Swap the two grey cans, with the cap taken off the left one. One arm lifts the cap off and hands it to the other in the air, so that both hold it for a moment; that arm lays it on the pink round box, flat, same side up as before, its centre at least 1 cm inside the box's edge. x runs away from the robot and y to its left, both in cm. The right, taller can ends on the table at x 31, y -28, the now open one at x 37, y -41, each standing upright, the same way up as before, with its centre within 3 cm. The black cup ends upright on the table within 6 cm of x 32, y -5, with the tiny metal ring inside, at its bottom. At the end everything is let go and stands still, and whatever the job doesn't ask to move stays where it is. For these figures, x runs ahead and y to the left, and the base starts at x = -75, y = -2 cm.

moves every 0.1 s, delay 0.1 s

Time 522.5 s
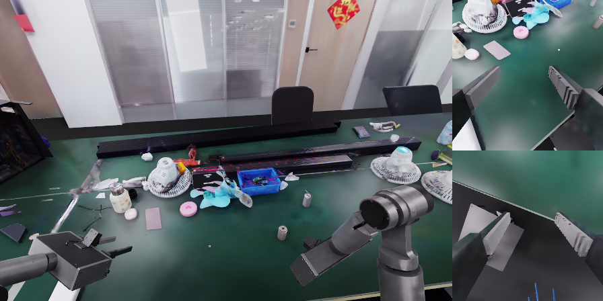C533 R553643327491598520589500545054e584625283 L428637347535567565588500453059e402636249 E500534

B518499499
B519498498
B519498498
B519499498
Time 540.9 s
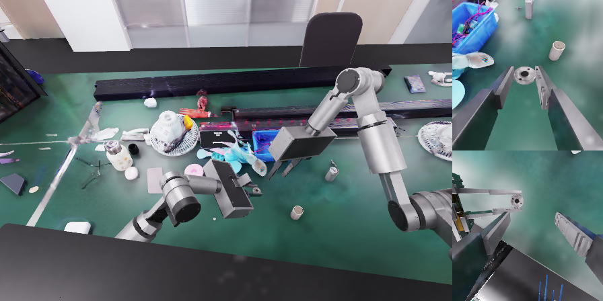C552 R537639330468594488587534535054e587601285 L524656327569567528537500407026e427633259 E508552

R503497501
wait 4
L499501500e499500499
L495507503499501499490e496501498
L489514506498502497490e492502496
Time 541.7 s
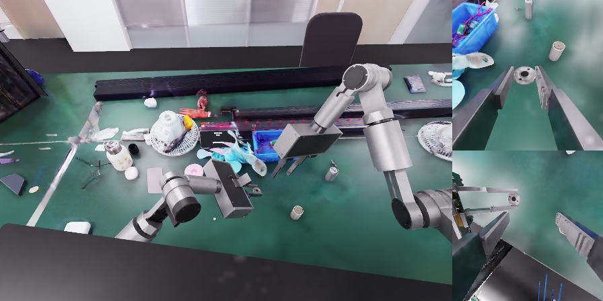C552 R539638330468594488587534535055e588600286 L524656328569567528537500407026e426633258 E508552

L483520510497502495490e488503494
L477523514497501494490e485503493
L470522520499499492490e483503492
L463519526501496491490e481503491
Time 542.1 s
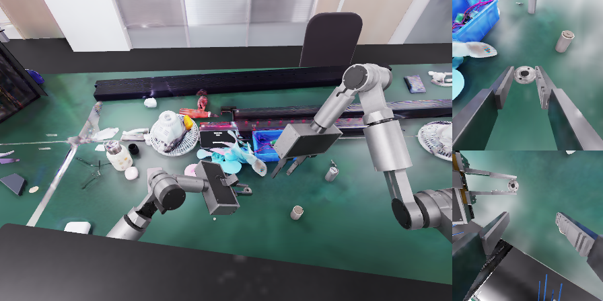C552 R539638330468594488587534535055e588600286 L516665333575562524535495406026e421634256 E508552

L456516532502493490490e481502491
L449512537504491490490e482502491
L442508540506488491490e483501491
L439505539507487493490e484500491
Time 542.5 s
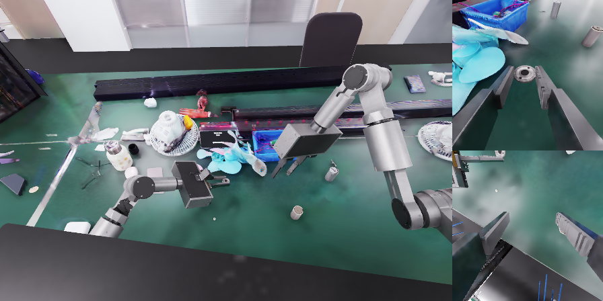C552 R539638330468594488587534535055e588600286 L497671347580549535544494410026e414635252 E508552

L440502536507487494490e486500492
L445500530506488496490e488500493
L456499522505490498490e491499494
L473499513503494499490e495499496
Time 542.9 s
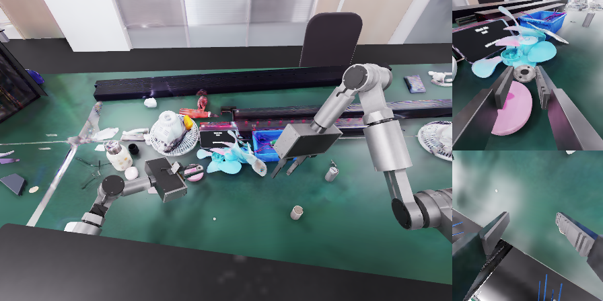C552 R539638330468594488587534535055e588600286 L471672363574538555560500420026e408636249 E508552

L490499505e498499499
hold
hold
hold
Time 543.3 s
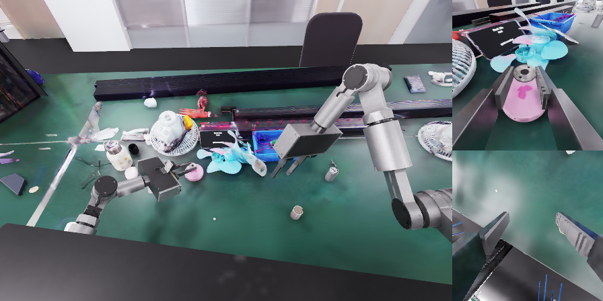C552 R539638330468594488587534535055e588600286 L468672364573538557562500421026e407636249 E508552

hold
L500504500
L501509501
L501511502
L500510502
L500510501
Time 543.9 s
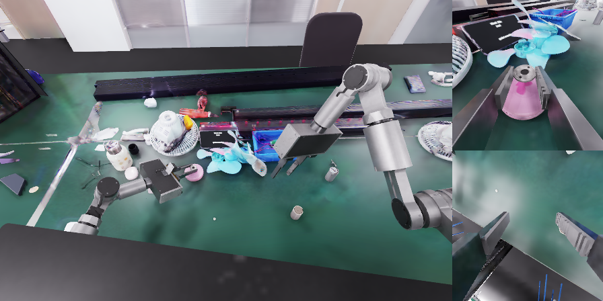C552 R539638330468594488587534535055e588600286 L468676364573538557562500421026e407636249 E508552

L500511500
L500507500
L500504500
L500502500500500500517
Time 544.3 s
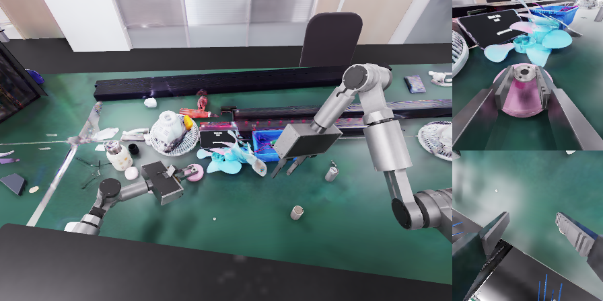C552 R539638330468594488587534535055e588600286 L469679364573537557561500421026e406636250 E508552

L500501500500500500517
L500500500500500500511
hold
hold
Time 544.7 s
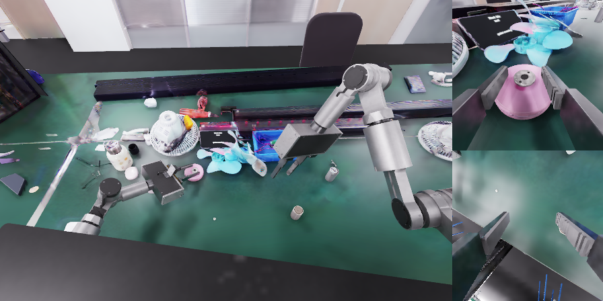C552 R539638330468594488587534535055e588600286 L469679365573537557561500421041e406636251 E508552

hold
L499493500
L500486500
L486477500496498504500
L472471500492496508500
L462470501489495511508
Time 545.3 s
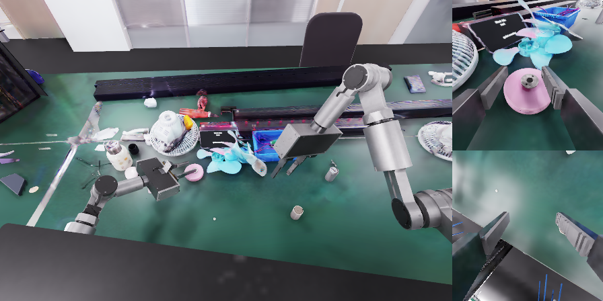C552 R539638330468594488587534535055e588600286 L464673364570543557563499423041e406636250 E508552

L458470501488494512508
L456469503488494512507
L457470504487495512500
L458468509488495513500
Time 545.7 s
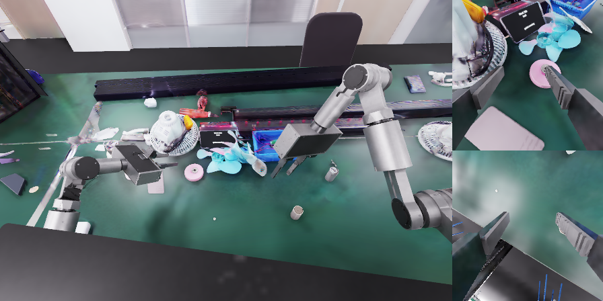C552 R539638330468594488587534535055e588600286 L445660365555566550571495429052e403633261 E508552

L458467512488494513500
L459468517487494512500
L461467521488494512500
L462466523488494512500
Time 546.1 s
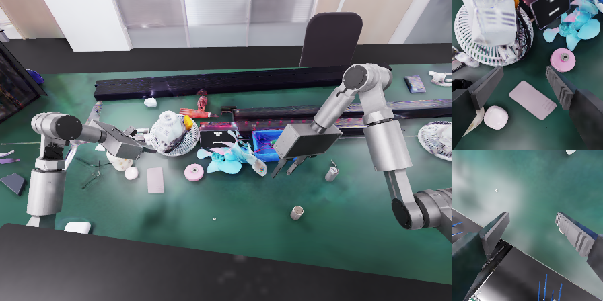C552 R539638330468594488587534535055e588600286 L430649370540582541577495436052e398626281 E508552

L462466523487495512500
L462465524487495512500
L462465524488494512500
L470471520491495510500
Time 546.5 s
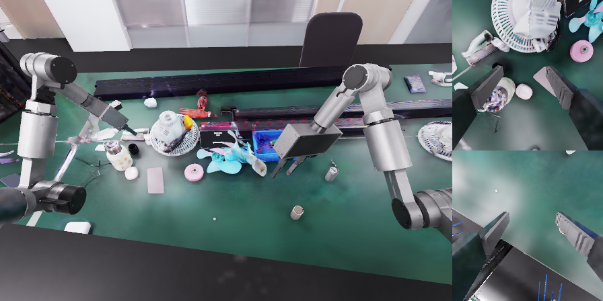C552 R539638330468594488587534535055e588600286 L414637379521594526582497443052e394608304 E508552

L477477515493496507500
L488488508496498503500
L497494503
hold
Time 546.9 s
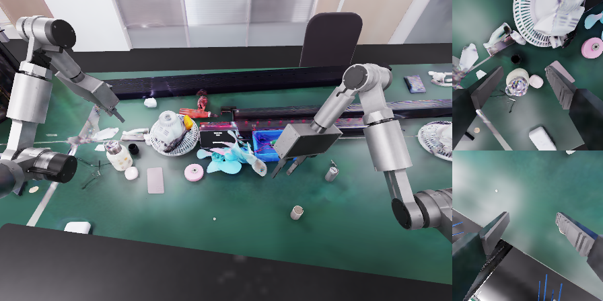C552 R539638330468594488587534535055e588600286 L406629384512598518585500447052e392594314 E508552

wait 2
L502502502e500499500
L504511506499500500500e500498501
L506523510497499500500e500496502
L507533513496498500500e499494503
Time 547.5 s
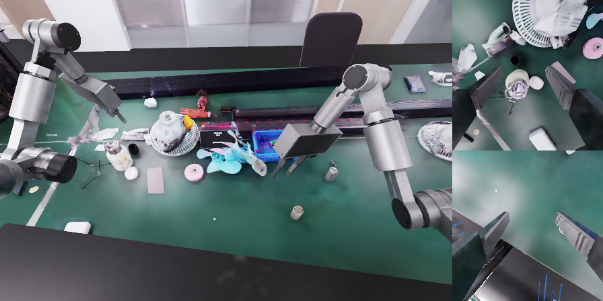C552 R539638330468594488587534535055e588600286 L407633386511598517585499447052e392594315 E508552

L505541514495498501500e499493504
L501548513495496501500e499492504
L495550510496494502500e498493504
L488550506496494503500e499493503
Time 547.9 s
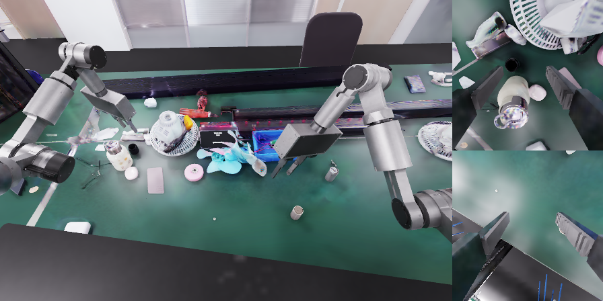C552 R539638330468594488587534535055e588600286 L408652391509599510588497452052e392592316 E508552

L483546503497493503500e500493504
L481538501498493503500e499494503
L482529500498495503500e500494503
L488516500499497502500e500495502
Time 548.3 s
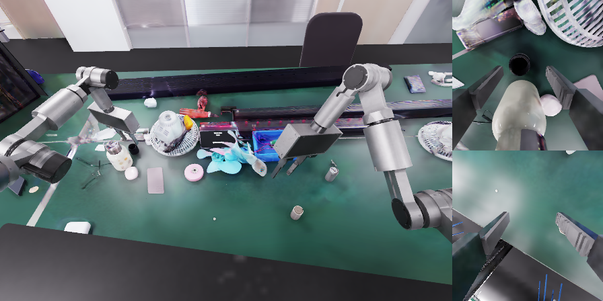C552 R539638330468594488587534535055e588600286 L401671392504600507592499461052e391590317 E508552

L496504500e499499500
hold
hold
hold
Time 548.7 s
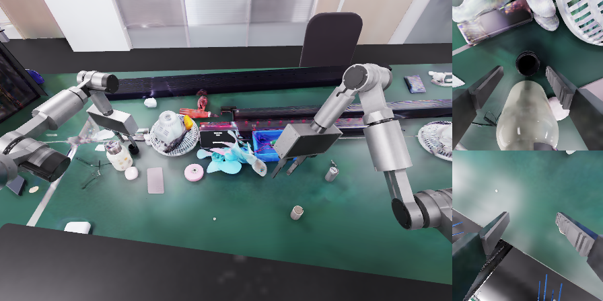C552 R539638330468594488587534535055e588600286 L399673392502600507593500462052e391588318 E508552

hold
L501503501
L502506501
L502506501
L502505501
L501505500
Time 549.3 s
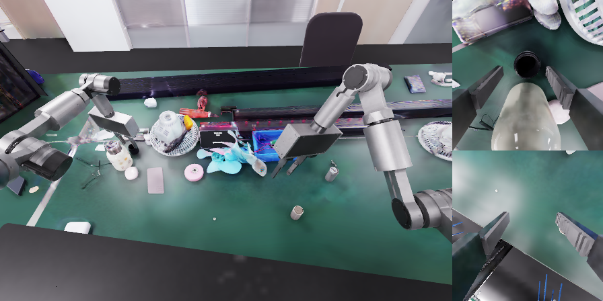C552 R539638330468594488587534535055e588600286 L399676392503600506593500463052e392588318 E508552

L501504500
L501504501
L501504501
L501503501
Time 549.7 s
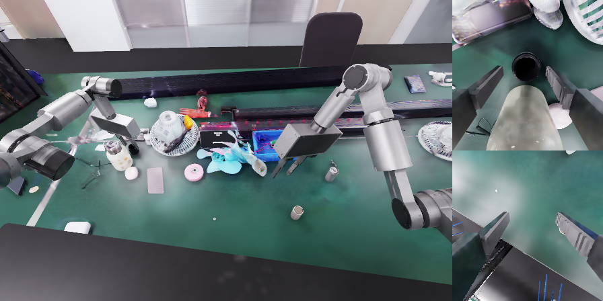C552 R539638330468594488587534535055e588600286 L399678392503600506593500463052e394588318 E508552

L501502500
L501502500
L500503500
L500503500
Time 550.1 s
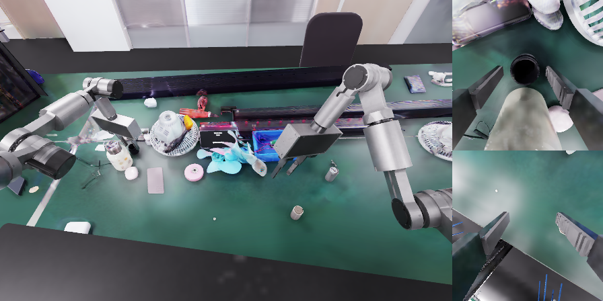C552 R539638330468594488587534535055e588600286 L400679393503600506593500463052e395587319 E508552

L500502500
L501502501
L501503501
L501503500
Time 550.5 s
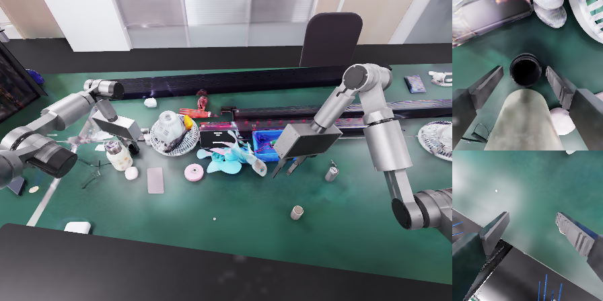C552 R539638330468594488587534535055e588600286 L399681393502600506593500463052e396587319 E508552

L500503500
L500503500
hold
hold
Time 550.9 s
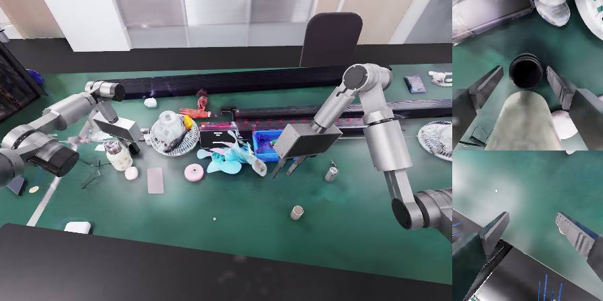C552 R539638330468594488587534535055e588600286 L399682393502600506593500463052e397586320 E508552

hold
hold
L500499500500500500474
L500499500500500500474
L500499500500500500483
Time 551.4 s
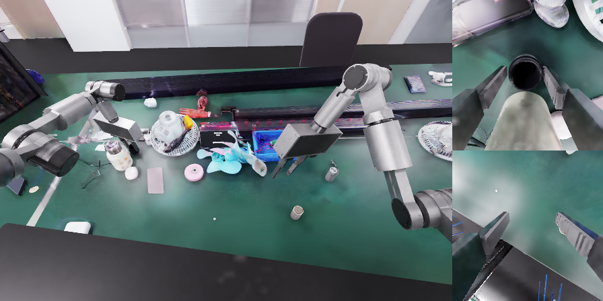C552 R539638330468594488587534535055e588600286 L399682393502600506593500463039e397586320 E508552

L500499500500500500491
L500500500500500500491
L500500500500500500491
L500494500
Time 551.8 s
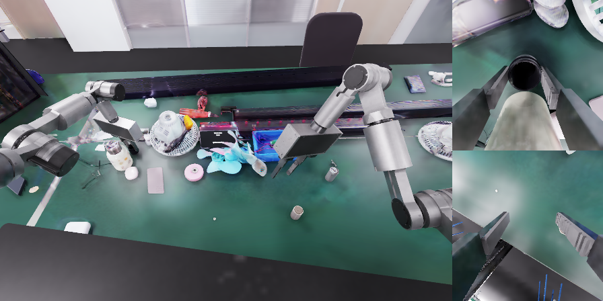C552 R539638330468594488587534535055e588600286 L399682393502600506593500463035e396586319 E508552

L499489500
L499477499
L500466499
L508461492
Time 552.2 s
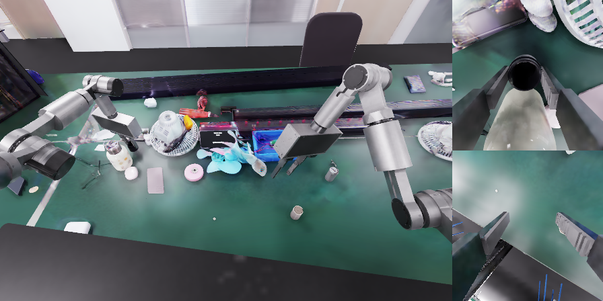C552 R539638330468594488587534535055e588600286 L401675393503600506592500462035e393588318 E508552

L517459487
L523465480
L528468477
L530470475
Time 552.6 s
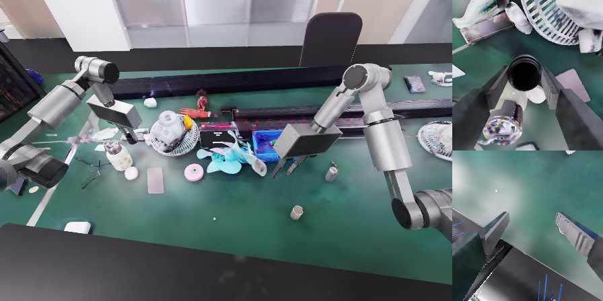C552 R539638330468594488587534535055e588600286 L408658387503600507593500462035e389592315 E508552

L530470476
L530470476
L531469476
L525476481
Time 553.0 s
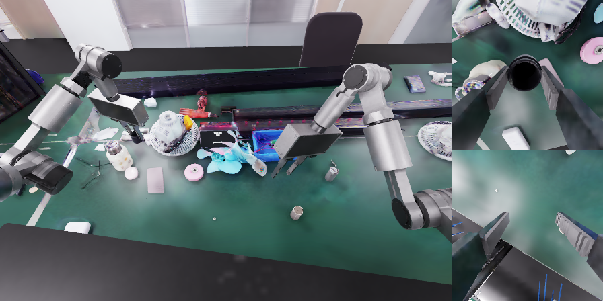C552 R539638330468594488587534535055e588600286 L420645377502600507593500463035e391595314 E508552

L518482487
L509491494
L503497498
hold
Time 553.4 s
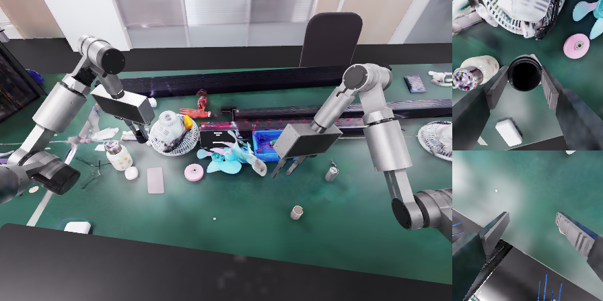C552 R539638330468594488587534535055e588600286 L427639372503600507593500462035e395596314 E508552

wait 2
L510508498499501500490e506503499
L537529489498506501490e521512496
L571552473496513502490e541522490
L599566456496519503490e557527483
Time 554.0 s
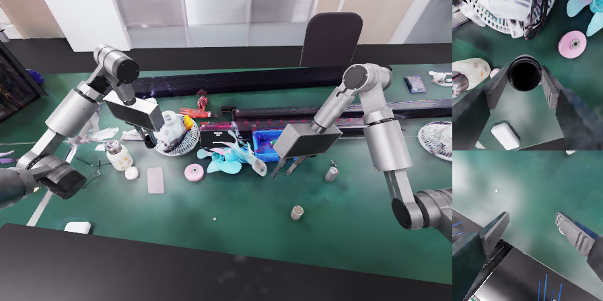C552 R539638330468594488587534535055e588600286 L437647368502600504590500457035e402599313 E508552

L615566442498523501490e566527475
L618555432500524499490e566523469
L610539431502522497490e561515468
L590522441503518496490e548508472
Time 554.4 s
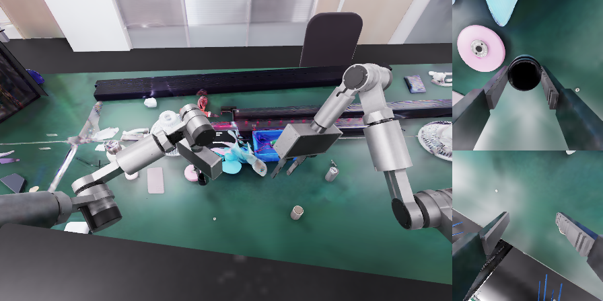C552 R539638330468594488587534535055e588600286 L484672344501600502571501430035e426609303 E508552

L555510462502511497490e530503481
L522502485501504498490e512501492
L504500497
hold
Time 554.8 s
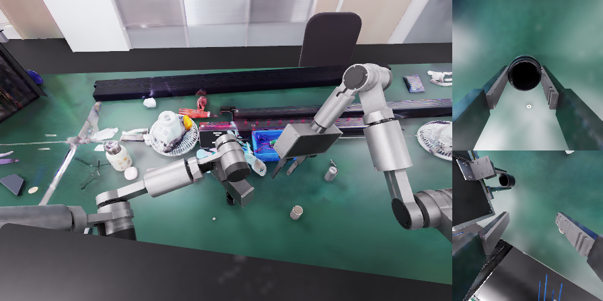C552 R539638330468594488587534535055e588600286 L503676330506600504561500421035e438611296 E508552

hold
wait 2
L500503501
L501507501
L501509500
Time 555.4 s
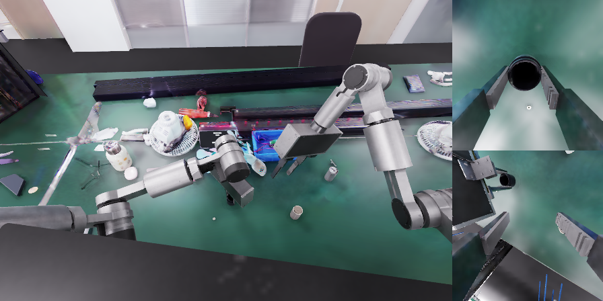C552 R539638330468594488587534535055e588600286 L504678330506600505562500421035e438611295 E508552

L500509500e508505488
L500506500e509506487
L501504498
L501502499500500500521
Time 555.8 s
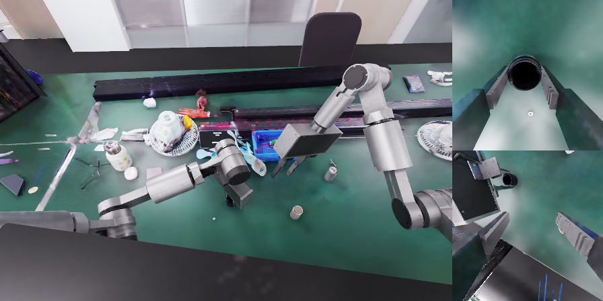C552 R539638330468594488587534535055e588600286 L503681331506600505562500421035e439613292 E508552

L500500500500500500521
L500499500500500500514
hold
hold
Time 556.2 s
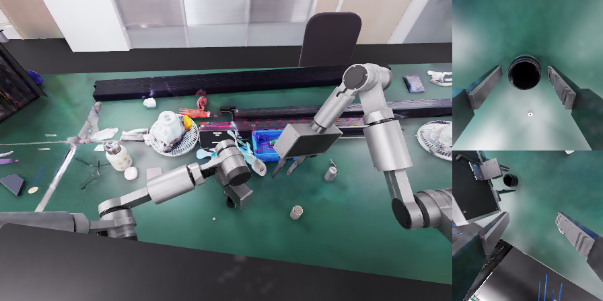C552 R539638330468594488587534535055e588600286 L503681331506600505562500421055e439613292 E508552

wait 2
L500494500
L500487500
L496474496500500500494
L491464492500500500494e503502494
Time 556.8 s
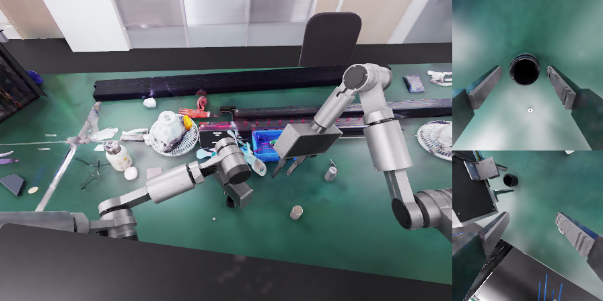C552 R539638330468594488587534535055e588600286 L503678330505600505562500421054e439613292 E508552

L487470488500500500487e501507490
L485480484499500500489
L491490490499500500494
L497498497
